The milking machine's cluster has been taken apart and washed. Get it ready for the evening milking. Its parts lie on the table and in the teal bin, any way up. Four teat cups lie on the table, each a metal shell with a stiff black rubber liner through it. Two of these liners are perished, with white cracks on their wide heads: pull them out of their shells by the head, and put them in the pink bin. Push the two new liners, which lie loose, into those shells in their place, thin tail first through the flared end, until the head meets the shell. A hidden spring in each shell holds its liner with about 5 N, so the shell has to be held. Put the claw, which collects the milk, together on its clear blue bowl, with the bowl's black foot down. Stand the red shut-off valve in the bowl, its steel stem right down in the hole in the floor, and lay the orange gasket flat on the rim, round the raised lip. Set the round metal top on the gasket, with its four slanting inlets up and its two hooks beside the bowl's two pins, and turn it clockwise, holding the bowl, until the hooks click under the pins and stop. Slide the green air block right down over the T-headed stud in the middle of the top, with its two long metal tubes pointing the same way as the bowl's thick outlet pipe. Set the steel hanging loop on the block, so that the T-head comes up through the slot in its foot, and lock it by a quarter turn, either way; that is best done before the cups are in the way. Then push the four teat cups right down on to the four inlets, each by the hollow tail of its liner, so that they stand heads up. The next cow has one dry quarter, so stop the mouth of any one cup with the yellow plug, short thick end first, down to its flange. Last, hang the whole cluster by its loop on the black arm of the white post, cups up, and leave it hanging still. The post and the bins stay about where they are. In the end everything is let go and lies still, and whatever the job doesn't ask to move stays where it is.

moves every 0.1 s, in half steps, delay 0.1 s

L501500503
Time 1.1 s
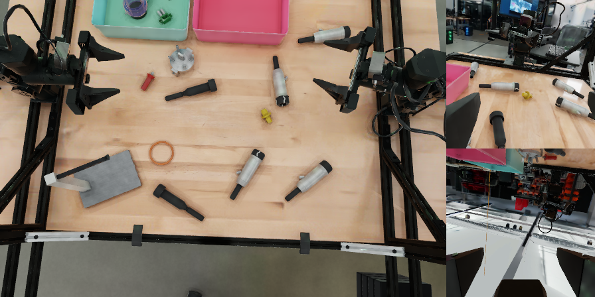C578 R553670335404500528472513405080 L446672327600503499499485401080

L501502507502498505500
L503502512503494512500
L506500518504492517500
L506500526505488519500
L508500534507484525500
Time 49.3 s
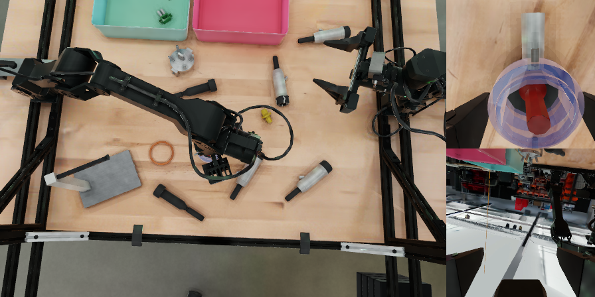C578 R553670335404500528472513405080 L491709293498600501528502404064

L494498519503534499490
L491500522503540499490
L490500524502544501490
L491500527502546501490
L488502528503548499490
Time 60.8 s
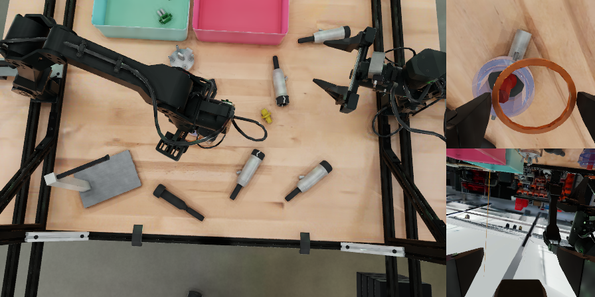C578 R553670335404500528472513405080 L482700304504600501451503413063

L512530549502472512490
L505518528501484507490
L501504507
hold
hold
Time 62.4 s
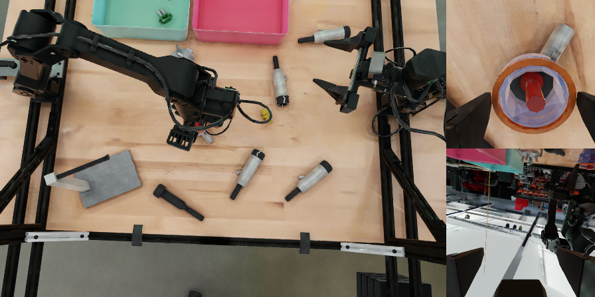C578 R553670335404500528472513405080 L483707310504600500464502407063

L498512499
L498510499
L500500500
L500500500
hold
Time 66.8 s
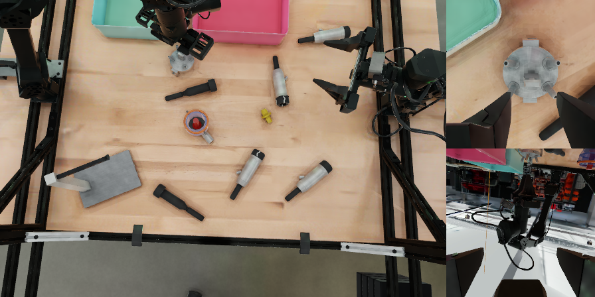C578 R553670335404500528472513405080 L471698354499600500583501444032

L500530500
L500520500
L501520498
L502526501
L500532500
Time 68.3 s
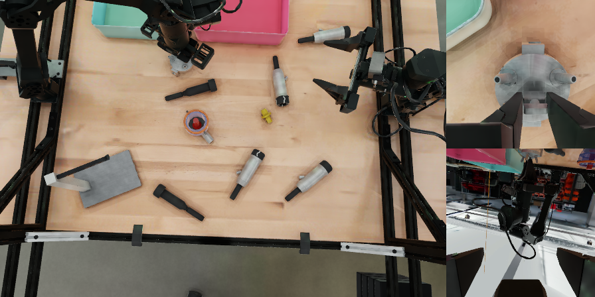C578 R553670335404500528472513405080 L471708354499600500583501444016

L498430499
L500476500
hold
hold
hold
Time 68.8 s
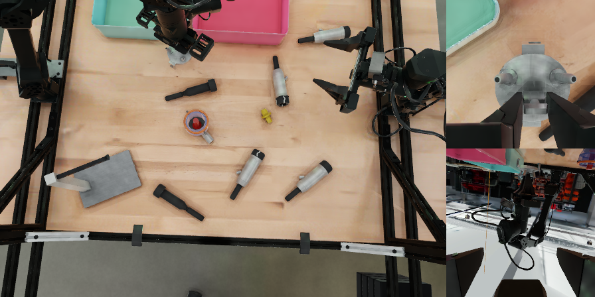C578 R553670335404500528472513405080 L471697354498600500583501444016

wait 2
R500498500498500499500
R499494502495502496500
R497488503492504494500
R495488502490504493500
R492486503489506491500
R490484502489506491500
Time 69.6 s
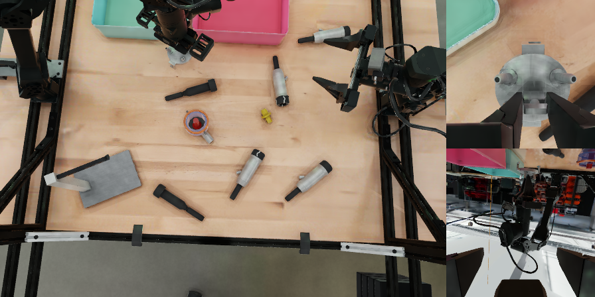C578 R552668336405506530471509405080 L471698354498600500583501444016

R486482503487508490500
R480482502485510489500
R474478500483512489500
R468480498486514487500
R461480494486514487500
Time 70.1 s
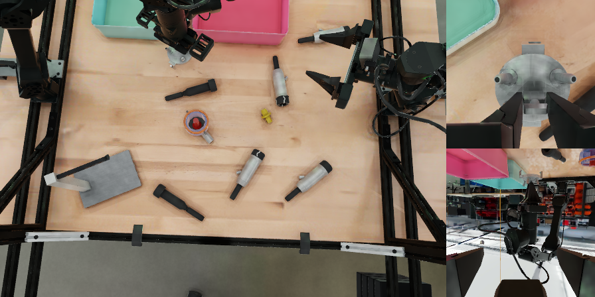C578 R547664336409519536463501407080 L471698354498600500583501444016

R455484494486514487500
R450486490487516490500
R443492485489518491500
R437496480491518492500
R431500478491520492500
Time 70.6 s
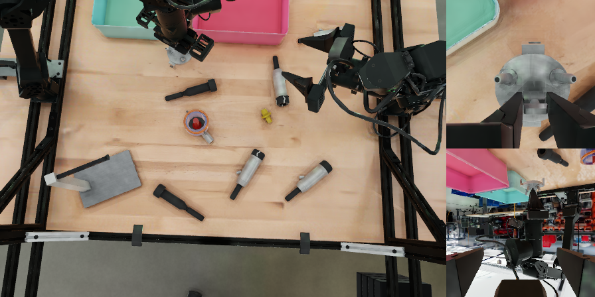C578 R535662333418533546450497413080 L471698354498600500583501444016

R429510472493520491500
R426518469494520493500
R425528466497518497500
R427536463499518497500
R430544460499518497500
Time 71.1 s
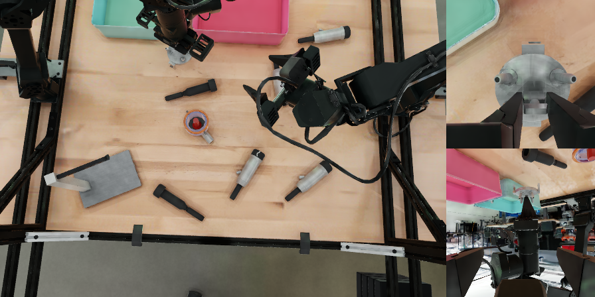C578 R517667326429540558436497423080 L471698354498600500583501444016

R433550459501518498500
R437556458502516501500
R443562456504514502500
R448566459506512502500
R454568461506512502500
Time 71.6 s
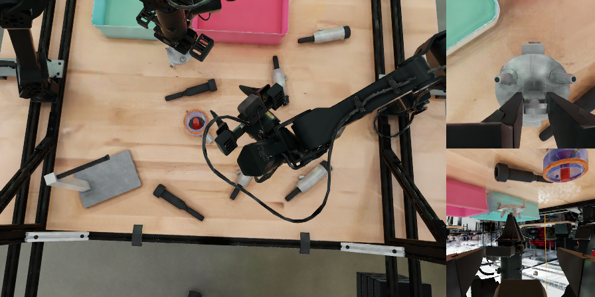C578 R502681315437539568426499432080 L471698354498600500583501444016

R461568464507510505500
R467568464507508505500
R472564469507508505500
R477558473505506504500
R482552475505506504500
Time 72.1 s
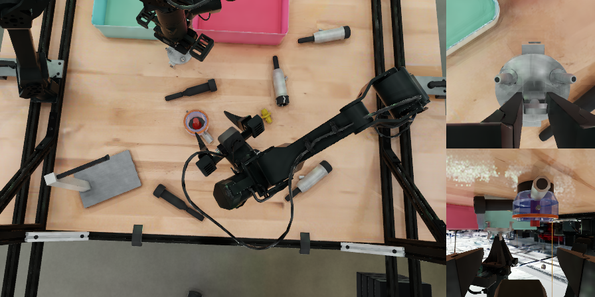C578 R494698307442533574421501438080 L471698354498600500583501444016

R487546479505504504500
R491536485
R494528489
R496516494502502501500
R499506497
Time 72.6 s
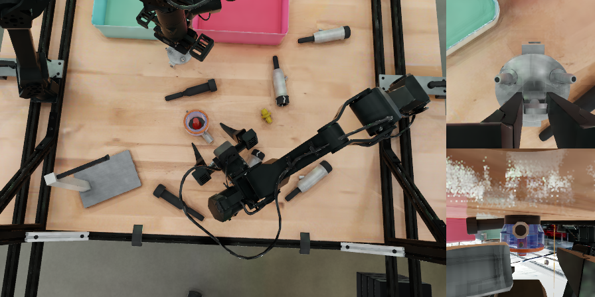C578 R492708303443529577420501440080 L471698354498600500583501444016

hold
hold
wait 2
R496502505
R483510519
R469514537
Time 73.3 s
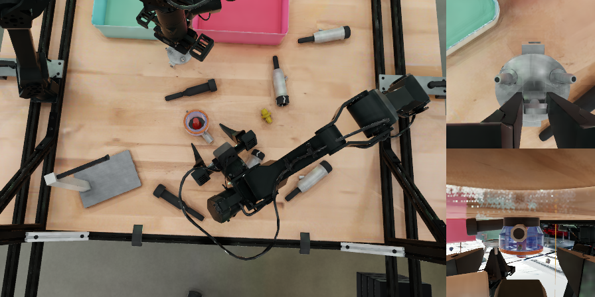C578 R490709304443528577419500441080 L471698354498600500583501444016

R465518548
R469512543
R480508531
R492504514
hold
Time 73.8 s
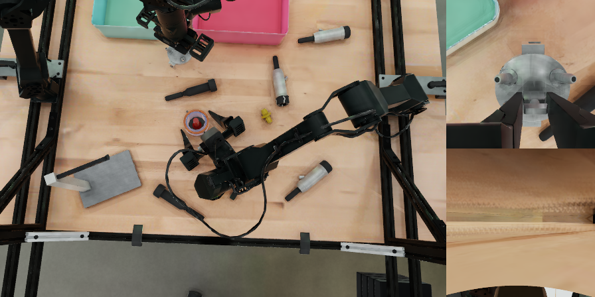C578 R484712313443529577419501441080 L471698354498600500583501444016

hold
hold
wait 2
R501500498499500502460
R500498500499500502460
R499500502500500500460
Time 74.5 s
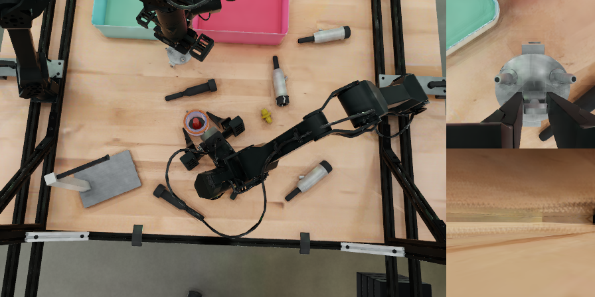C578 R484712313443529577419501441066 L471698354498600500583501444016

R500500500500500500460
R501500498500500500460
R499500497500498500460
hold
hold
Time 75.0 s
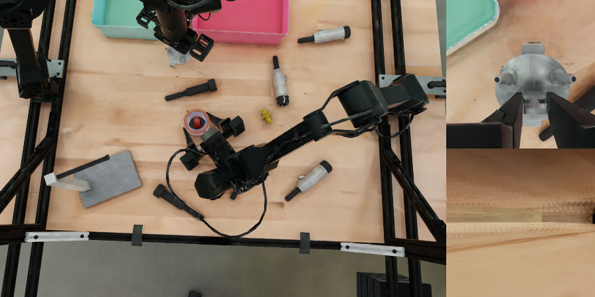C578 R484712313443528577420501440064 L471698354498600500583501444016

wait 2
L502498496500504500490
L506494485500516500490
L515490469501532498490
L522484453501546498490
L523482440502558501490
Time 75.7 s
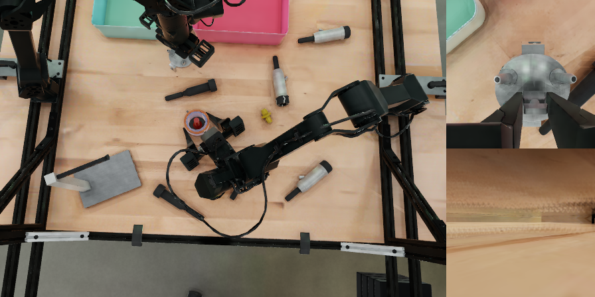C578 R484712313443528577420501440064 L473696350499600500574501433016

L523478429502566501490
L521476420502572501490
L519476415502576501490
L515476413503578499490
L509478417503574499490
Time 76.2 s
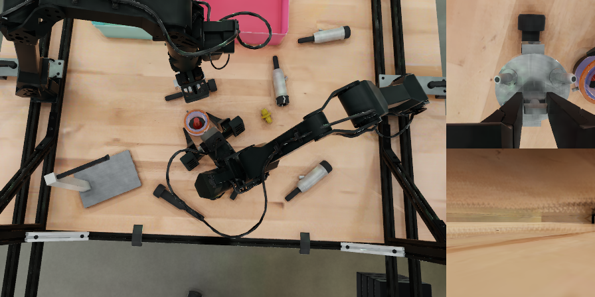C578 R484712313443528577420501440064 L479691332499600501522502403016

L503478421503570499490
L500480428500562500490
L500484439500552500490
L499488456502540501490
L498492473502524501490
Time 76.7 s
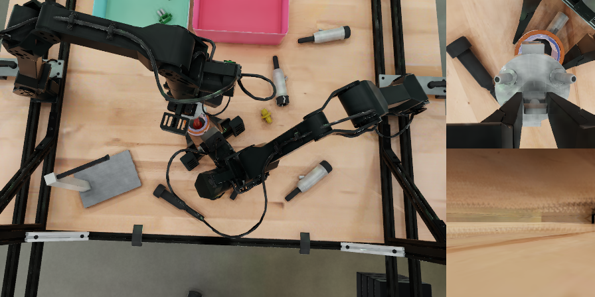C578 R484712313443528577420501440064 L481686313499600501466501406016

L500498489500510500490
hold
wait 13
L508520497
L520558493501498498490
L521570491
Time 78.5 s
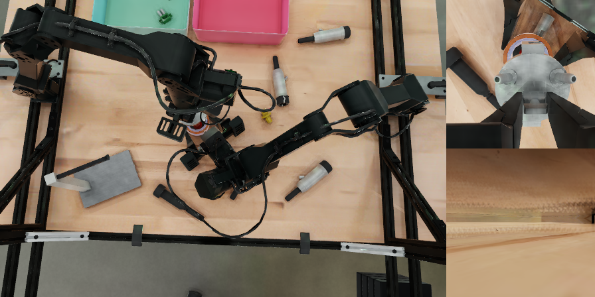C578 R484712313443528577420501440064 L481688311500600502462501408016

L511542494
L503508499
hold
hold
hold
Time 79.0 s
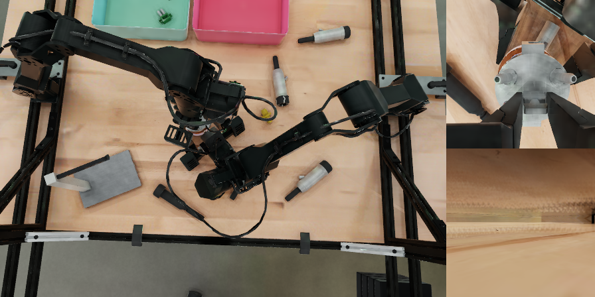C578 R484712313443528577420501440064 L483696310500600502462501407016

hold
L502500501
L502500501
L502504501
L502510501
L498512499
L500508500
L498508499
L499510502
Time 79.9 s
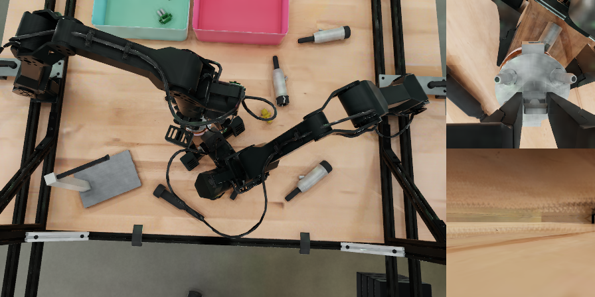C578 R484712313443528577420501440064 L483697310500600502463502407016

L500512500
L502508501
L501508498
L498510499
L500512500
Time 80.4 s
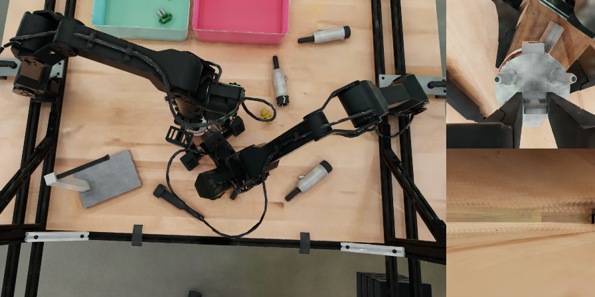C578 R484712313443528577420501440064 L483699310500600502463502407016

L500510500
L500510500
L500510500
L500512500
L500510500
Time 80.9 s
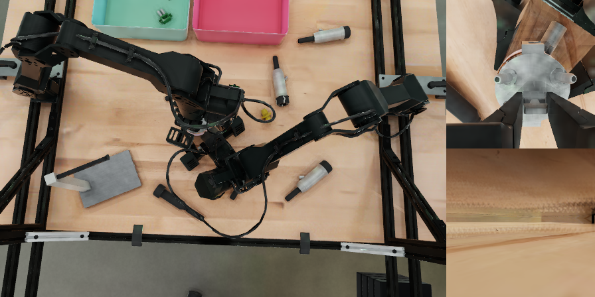C578 R484712313443529577420501440064 L483701310500600502463502407016

L500500500
L500500500
hold
hold
hold
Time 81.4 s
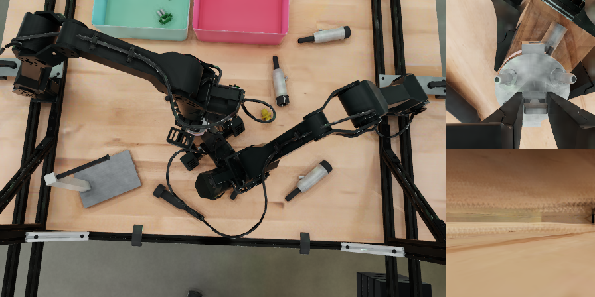C578 R484712313443529577420501440064 L483701310500600502463502407016

L500502500500512500490
L500502500501526498490
L500502500503534499490
L500502500502534501490
L500502500502532501490
L500502500502534501490
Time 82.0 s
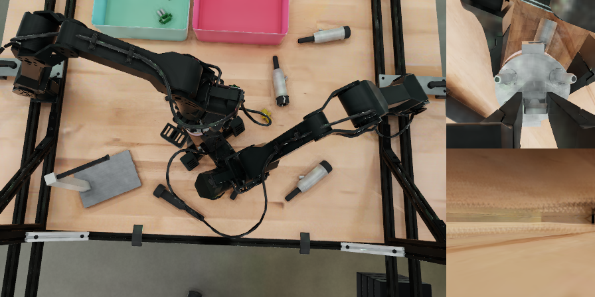C578 R484712313443529577420501440064 L484701310501600502443502418016

L499502502502534501490
L500500500501534498490
L500502500502532501490
L498502499502532501490
L500500500500520500490
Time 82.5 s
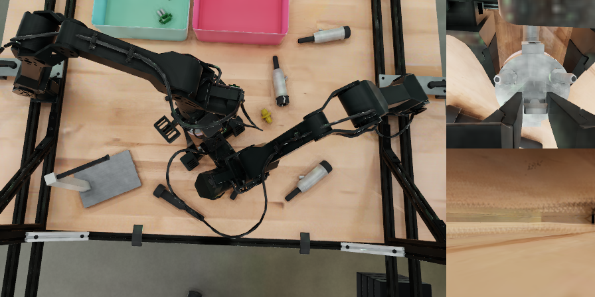C578 R484712313443528577420501440064 L484701310501600501422502437016

L500502500500508500490
hold
hold
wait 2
L498502499500500500516
L498502499500500500516
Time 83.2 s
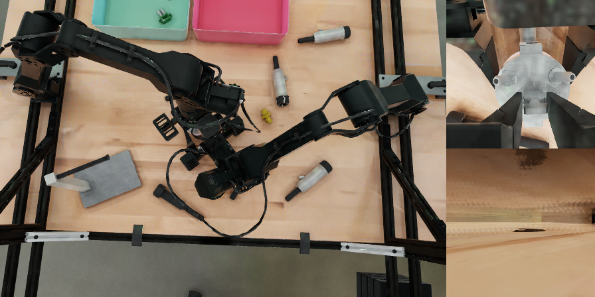C578 R484712313443528577420501440064 L484701310502600501419502442017

L501502498500500500513
hold
hold
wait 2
L499468502
L498438504
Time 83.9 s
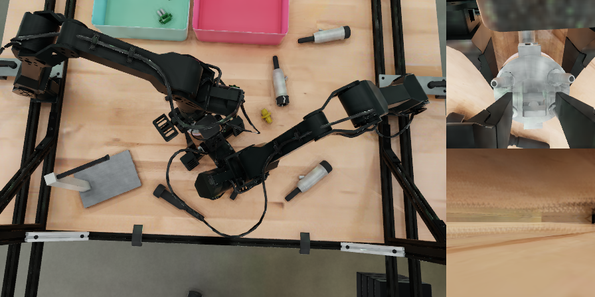C578 R484712313443528577420501440064 L484701310502600501418502442030

L497440501500500500527
L498454499501500498527
L498478499500500500517
L498492499
hold
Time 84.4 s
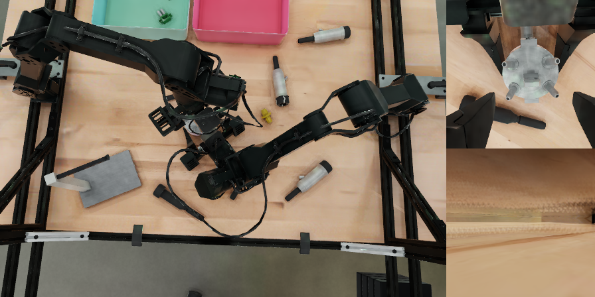C578 R484712313443528577420501440064 L484690310502600502418502442057

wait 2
L501500503500498500500
L501502507500492500500
L502500516500482500500
L500502526497472501500
L500502535497464501500
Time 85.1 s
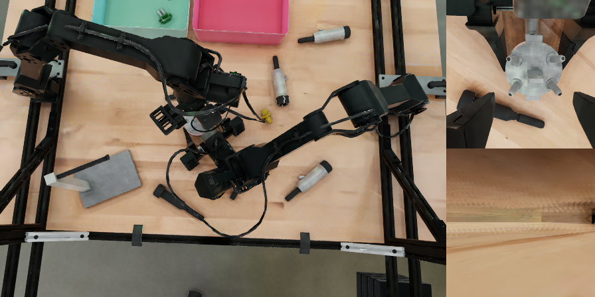C578 R484712313443528577420501440064 L484691312501600502423502436057

L500502541499458502500
L499500548499452502500
L499500554499444502500
L497502558497438501500
L493502562497434501500
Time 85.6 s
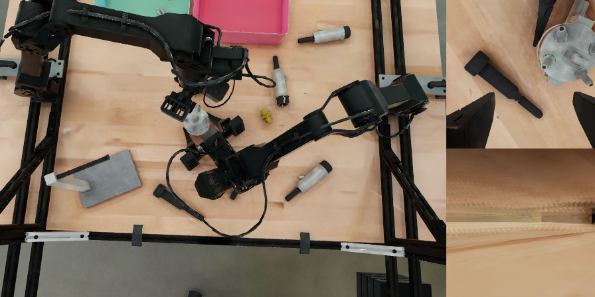C578 R484712313443528577420501440064 L484691324499600502455501411057

L491504563499432502500
L489504567499428502500
L487502566497426501500
L484502569498426499500
L480504568499424502500
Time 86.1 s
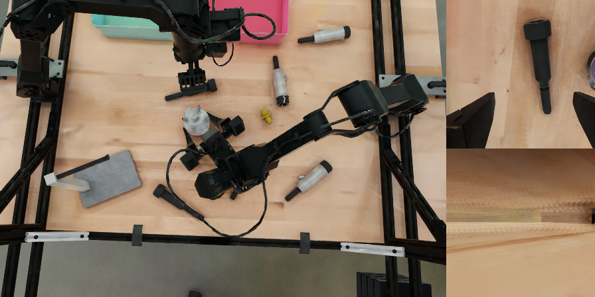C578 R484712313443528577420501440064 L480692341497600501515501401057

L478504567499424502500
L480504563497424501500
L476504562497428501500
L475502559500430500500
L473502554499432502500
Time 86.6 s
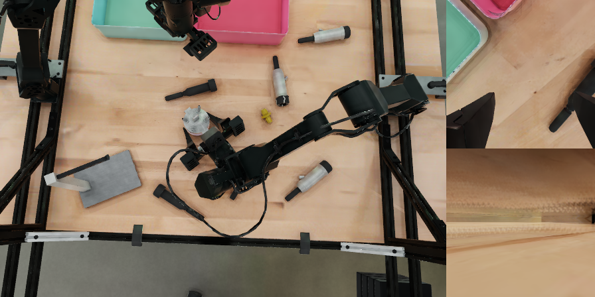C578 R484712313443528577420501440064 L474693357496600499572503431057

L475502550499436502500
L476502546500442500500
L477502540500448500500
L478502536500452500500
L480500531500460500500
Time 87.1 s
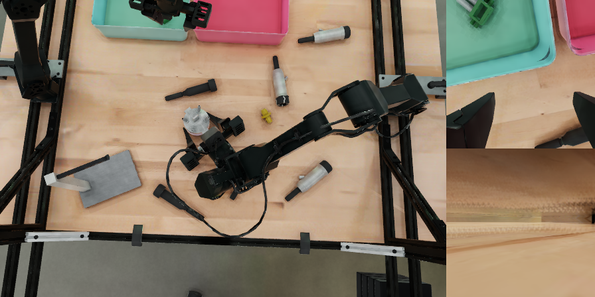C578 R484712313443528577420501440064 L468694367495600497597504475057

L484502523499468502500
L489502517500476500500
L494500508500486500500
L497500503
hold
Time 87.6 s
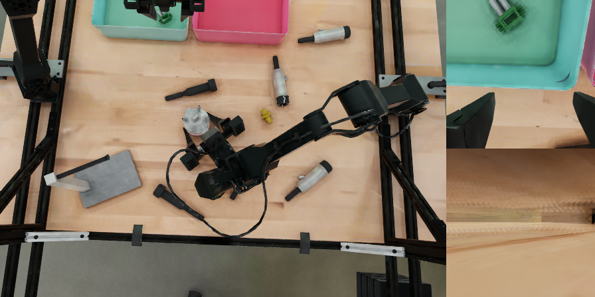C578 R484712313443528577420501440064 L465694371495600497600505497057

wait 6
L499504508500492500500
L494516526501472498500
L487532547502446496500
L480542559502428496500
L475544559502426496500
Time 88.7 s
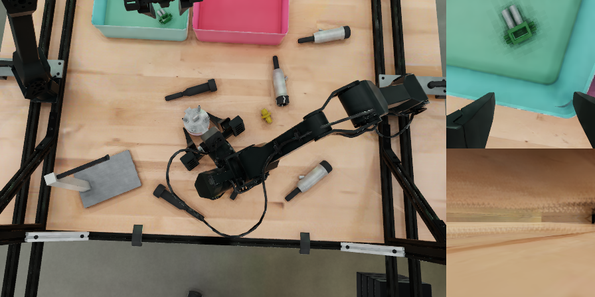C578 R484712313443528577420501440064 L463698377497600497598503521057

L474538552502436496500
L481526535502458496500
L493512512499482497500
hold
hold
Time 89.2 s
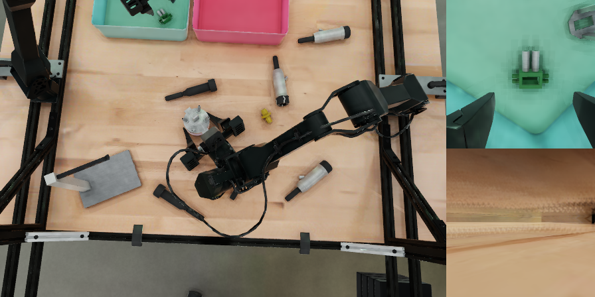C578 R484712313443528577420501440064 L459705386500600499582501557057

hold
hold
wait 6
L502512501502500501494
L499526502500500500494
L498532499
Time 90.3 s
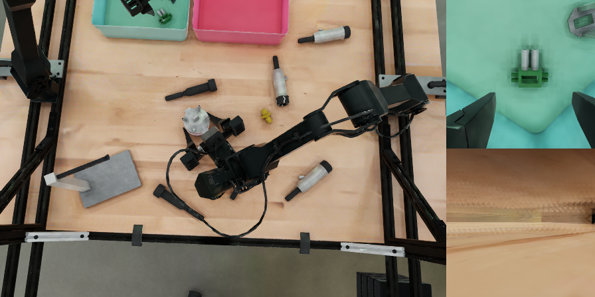C578 R484712313443528577420501440064 L459707385500600499583500556052

L500530500
L500522500
L498522499
L498526499
L499532497
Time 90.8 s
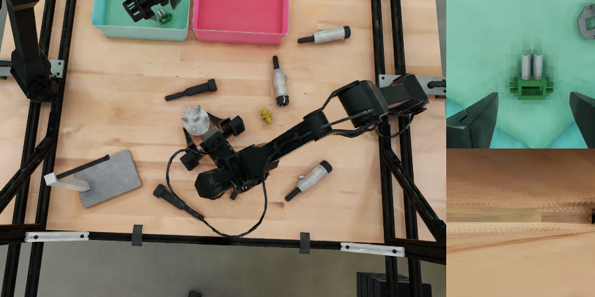C578 R484712313443528577420501440064 L459712386501600498582501557052

L501532498501502503500
L500522500
L501510498500500500460
L500502500500500500460
L498502499500500500461
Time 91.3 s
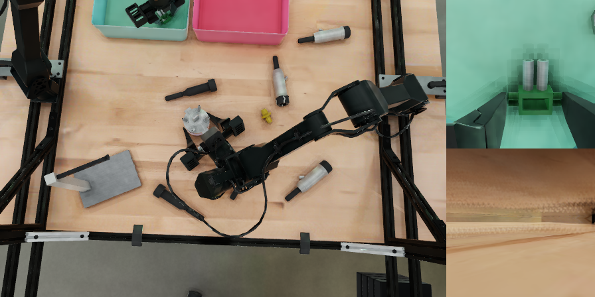C578 R484712313443528577420501440064 L459717385500600499583501556039

L500500500500500500462
L499500497500500500462
L500500500500500500462
L498456499
L498410499
L496406498
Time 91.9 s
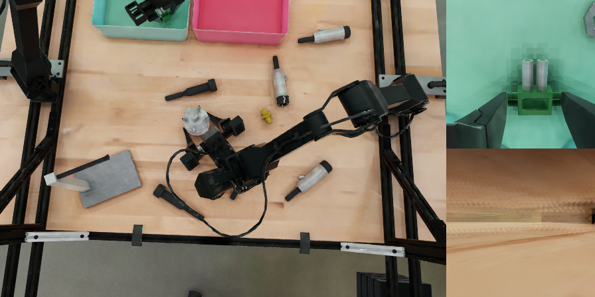C578 R484712313443528577420501440064 L459712385500600499583501556039

L495428496
L498440499
L498438499
L500462500
L500488500
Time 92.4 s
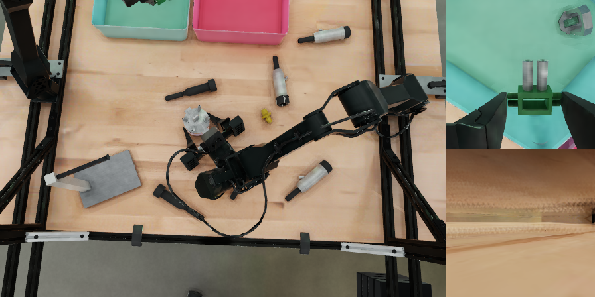C578 R484712313443528577420501440064 L459694385500600499583501556039

hold
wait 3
L501500498500502500490
L504500495500506500490
L508500491500514500490
L513500484500524500490
